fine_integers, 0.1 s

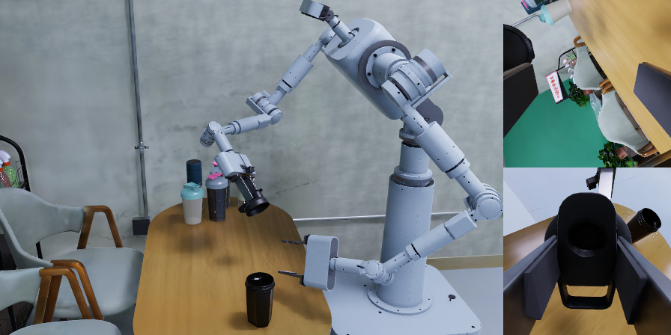R 397 94 258, -38 68 -62, 65 68 35, 42. L 316 288 134, 69 -69 -22, 16 44 -89, 88. Camera 590 1770 985, -10 -93 -34, -99 11 0
39660,9357,25823,-7016,-22705,-7885,4152,31552,28843,13439,-3489,19820,-13265,8800

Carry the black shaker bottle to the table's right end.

39660,9364,25824,-7010,-22692,-7893,0,32090,38534,11993,1448,21610,-7973,8736
